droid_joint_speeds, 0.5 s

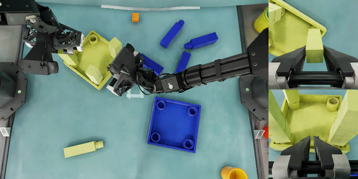R joints 2 32 18 69 -30 -46, 83 80 40, 45 70 -55, 84 -54 0, 4. L joints 24 -10 39 0 61 119, 113 219 114, 0 0 -100, 8 100 0, 31. Camera -131 7 668, 21 -1 -98, 0 -100 1

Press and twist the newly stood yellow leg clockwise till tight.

[0.00, 0.00, 0.00, 0.00, 0.00, 0.00, 0.93, 0.00, 0.00, -0.01, 0.00, 0.01, 0.48, 0.71]
